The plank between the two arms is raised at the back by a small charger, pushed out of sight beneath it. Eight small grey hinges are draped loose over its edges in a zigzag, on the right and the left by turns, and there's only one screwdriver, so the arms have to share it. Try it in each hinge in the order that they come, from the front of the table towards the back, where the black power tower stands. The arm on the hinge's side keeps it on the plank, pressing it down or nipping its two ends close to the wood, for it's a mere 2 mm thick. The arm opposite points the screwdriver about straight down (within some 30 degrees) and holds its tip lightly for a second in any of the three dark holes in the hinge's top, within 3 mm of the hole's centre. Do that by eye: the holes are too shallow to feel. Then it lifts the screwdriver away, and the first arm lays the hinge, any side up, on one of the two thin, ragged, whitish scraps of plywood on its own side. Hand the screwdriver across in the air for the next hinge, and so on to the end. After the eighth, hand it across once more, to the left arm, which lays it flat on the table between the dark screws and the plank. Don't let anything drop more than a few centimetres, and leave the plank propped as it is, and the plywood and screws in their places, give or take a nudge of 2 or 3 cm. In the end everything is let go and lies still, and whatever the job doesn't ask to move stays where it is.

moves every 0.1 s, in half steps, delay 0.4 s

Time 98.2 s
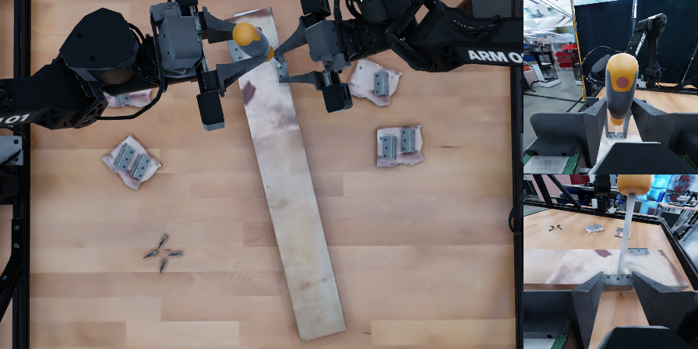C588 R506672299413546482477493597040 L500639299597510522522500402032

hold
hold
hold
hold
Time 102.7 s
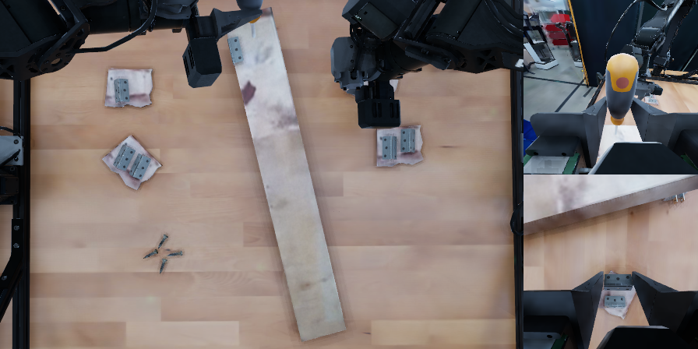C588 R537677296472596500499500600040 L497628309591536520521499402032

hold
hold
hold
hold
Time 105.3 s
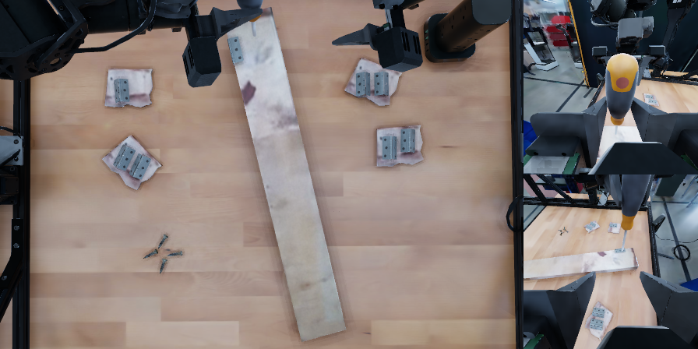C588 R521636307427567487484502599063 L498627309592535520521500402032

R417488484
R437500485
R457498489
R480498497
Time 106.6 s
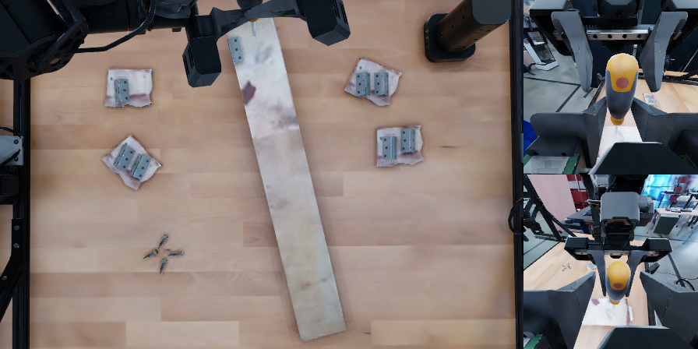C588 R494618308414547480477500597063 L498627309592535520521500402032

R502500501500500500488
R502500499500500500488
R500500500500500500488
hold
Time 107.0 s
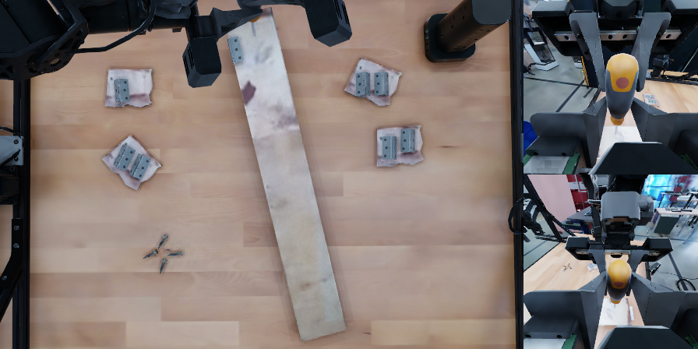C588 R494619307414546479477500597031 L498627309592535520521500402032

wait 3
L500500500500500500540
L500500500500500500540
L500500500500500500538
L501500498500500500519
L501500498500500500507
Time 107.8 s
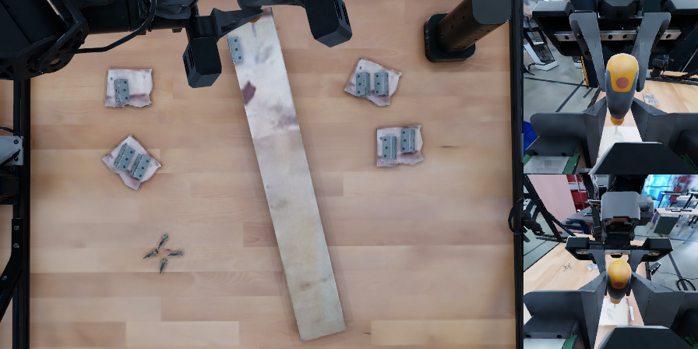C588 R494619307414546479477501597031 L498627309592535520521500402036

L500500500
hold
hold
L484502496
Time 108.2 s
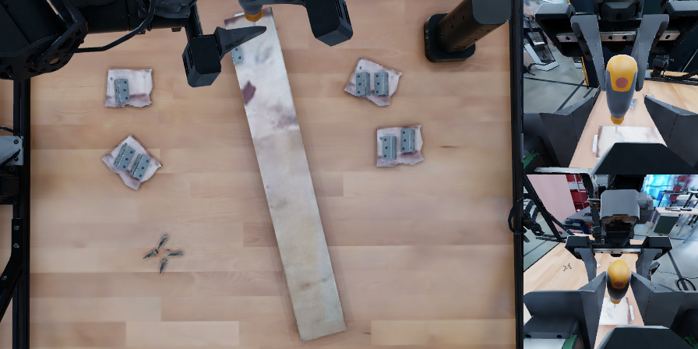C588 R495619308414547480477501597031 L498627309592535520521500402076

L469504494
L447524488501500502500
L433546484501500504500
L462590492503500510500
L499620502504498513500
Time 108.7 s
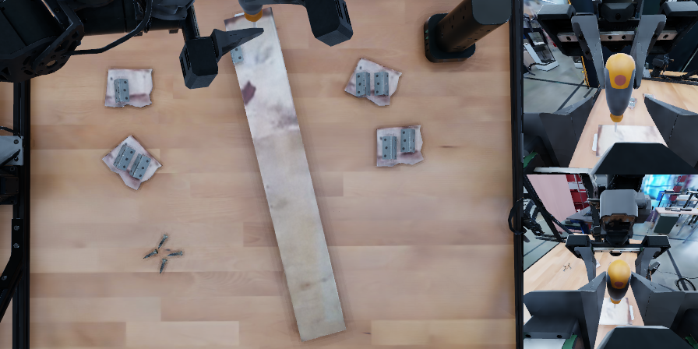C588 R495619308414546480477501597031 L496627309592535520521500402076

L516636504504500513500
L516636506504498513500
R502502501501500502490 L514616504503500512500
R502506501500500506490 L511598503503500510500
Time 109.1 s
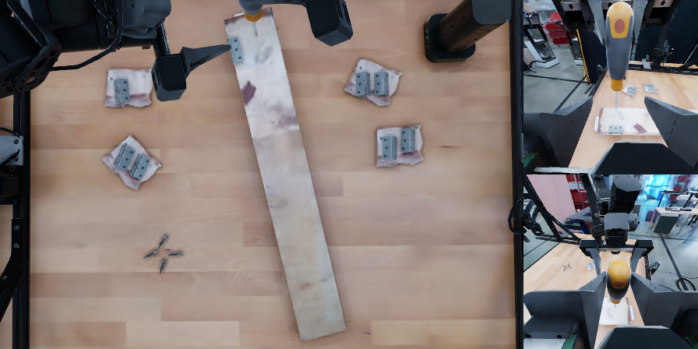C588 R495619308414546480477501597031 L487639307590538520521502402076

R507514502498500513490 L507564504
R512518505495500518490 L505538503
R514522506496500522490 L502516501
R514522504494500524490 L500506500
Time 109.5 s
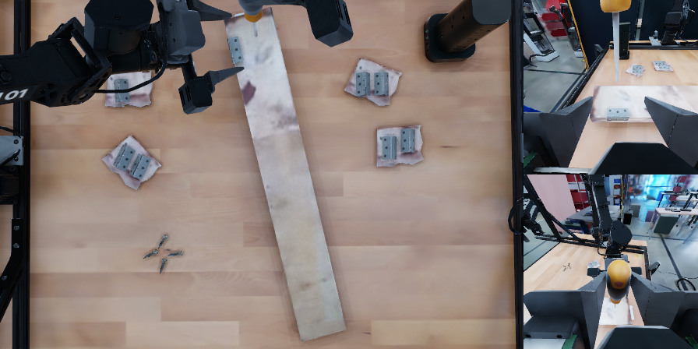C588 R495619308413546480477500597031 L489664307586546522522506403076

R514522504494500524490
R514520504496498522490
R509514504498498515490
R507510502498500509490
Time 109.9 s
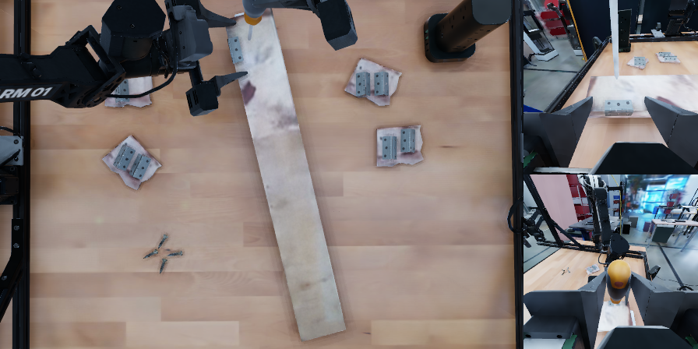C588 R497623309408534479477500597031 L490671308586546522521507403076

R502504499
hold
hold
hold
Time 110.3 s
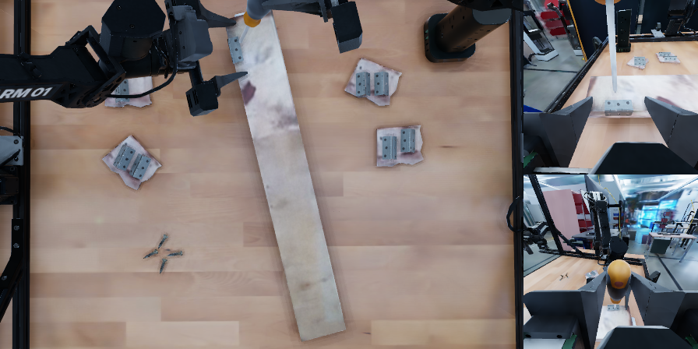C588 R499626310405520478477500597031 L490671308586546522521507403076

L501504502500500500460
L500506500500500500460
L500506500500500500461
L499504498500500500480
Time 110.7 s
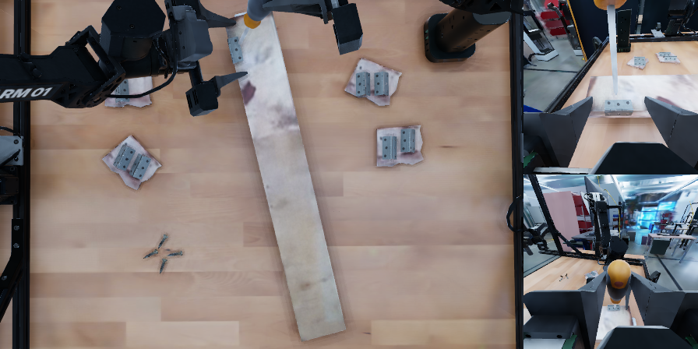C588 R499627310404520478478500597031 L490671308586546522521507403077

L499504498500500500487
L499504498501500502487
L499504498499500502487
hold
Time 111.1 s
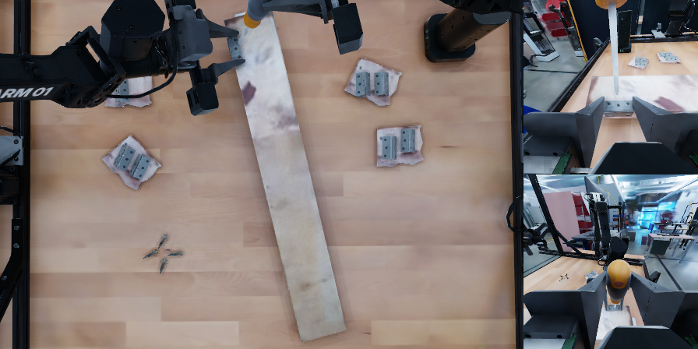C588 R499627310404519478478500597031 L490671308586545523522508403040

hold
hold
hold
R498508499
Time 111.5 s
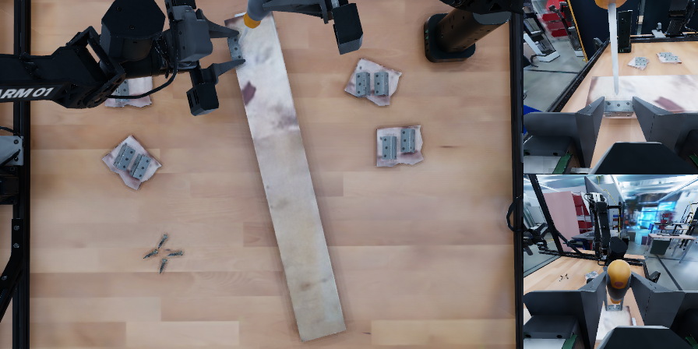C588 R499627310404519478478500597031 L490671308586545523522508403040

R494516500
R493520498
R496520499
R498518501
R500514500
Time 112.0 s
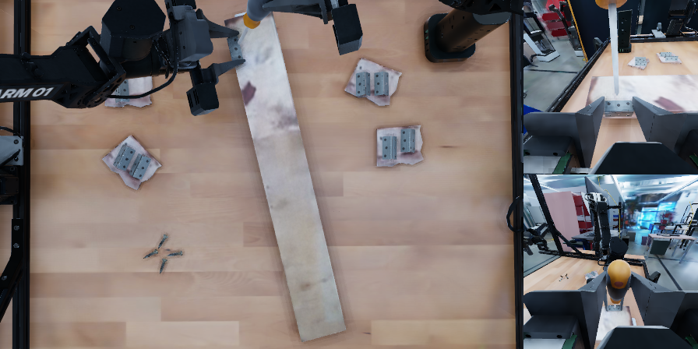C588 R499627309404519478477500597031 L490671308586546523522508403040

R500506500
R500506500
R500506500
R500506500
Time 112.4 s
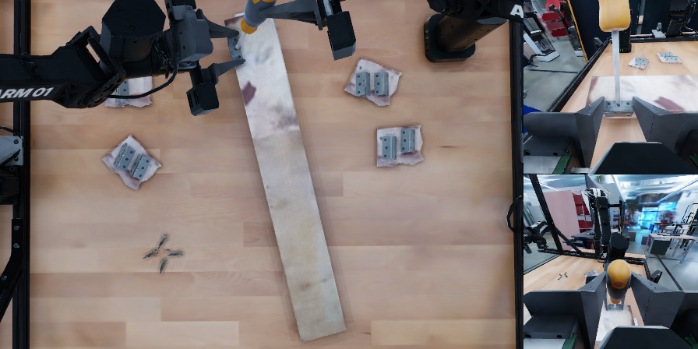C588 R498631309404519478477499597031 L490671308586546523522508403040

R500506500
R500506500
R500504500
R500504500
R501504502
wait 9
R502486499
R502472499
R504456484
R508442471501498498490
R507456444504500493490 L493488498
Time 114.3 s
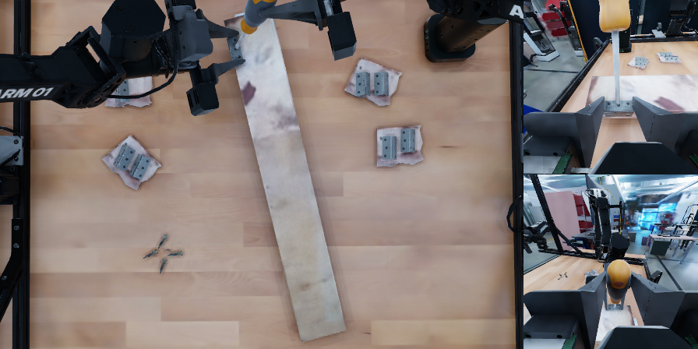C588 R498631309404519478477499597031 L490671308586546523522508403040

R506478426506500490490 L487474498
R505492415505500488490 L449480488497504518490
R506492419503500489490 L417492478491508534490
R506492417503500489490 L389514469487510549490
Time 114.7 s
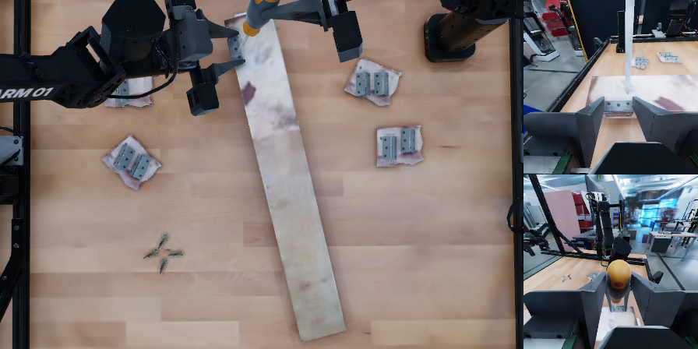C588 R499625305405522477477502597031 L490671308586546523522508403040

R506492417505498488490 L378528466485510558490
R506490417505498488490 L379532468487512558490
R506490419503500489490 L381534467487512558490
R506490440502502491490 L413544479492508538490
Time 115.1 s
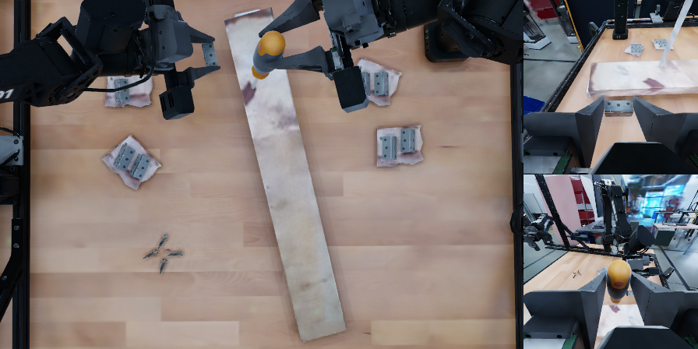C588 R500624289408532478477501597031 L478670304577562517517505402040

R504490457503500495490 L447554488495504520490
R503490480 L479544498
R500488494 L494530502
R500488500 L503512503
